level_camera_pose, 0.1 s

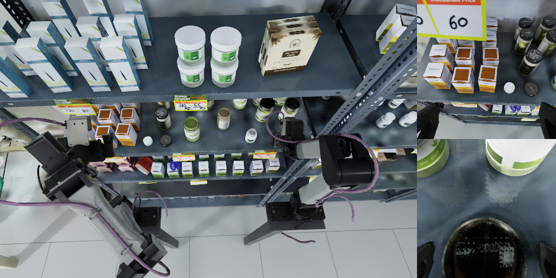R 323 892 496, 4 75 66, 100 0 -6, 90. L -347 606 334, -6 55 83, 100 0 8, 90. Camera 905, 0 88 48, 100 0 0
R581723374504575566600500494090 L413651333494555583600500508090

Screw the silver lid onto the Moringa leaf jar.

R581723374503576565600500495090
